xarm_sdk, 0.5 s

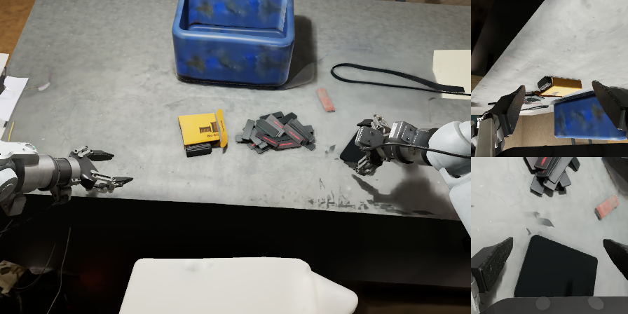R 702 -336 61, 58 30 -75, 81 -33 49, 99. L 623 220 87, 47 -58 -66, 77 63 0, 74. Camera 145 1 850, 55 -5 -83, -3 -100 4
right.set_servo_cartesian([702.5, -335.6, 60.8, 147.1, -26.0, 83.5])
right.set_gripper_position(841)
left.set_servo_cartesian([622.8, 219.7, 86.5, -179.7, 48.4, 129.5])
left.set_gripper_position(629)

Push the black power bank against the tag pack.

right.set_servo_cartesian([703.1, -361.2, 58.7, 155.0, -32.7, 59.1])
right.set_gripper_position(847)
left.set_servo_cartesian([623.0, 219.5, 86.7, -179.7, 48.4, 129.5])
left.set_gripper_position(633)
